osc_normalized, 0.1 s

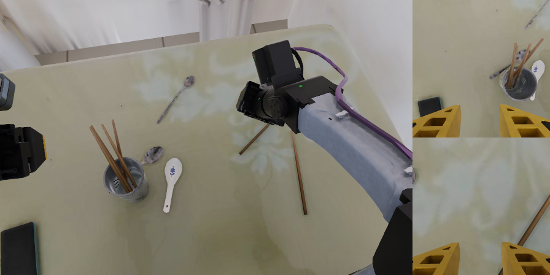R 425 -121 113, 48 11 -87, -31 -91 -29, 30. L 277 274 303, 45 -1 -89, 1 -100 2, 28. Camera 97 19 698, 40 -4 -92, -9 -100 0

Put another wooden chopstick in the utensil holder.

[0.032, -0.053, -0.025, 0.000, 0.047, -0.043, 0.34, 0.000, 0.000, 0.000, 0.000, 0.000, 0.000, 0.40]
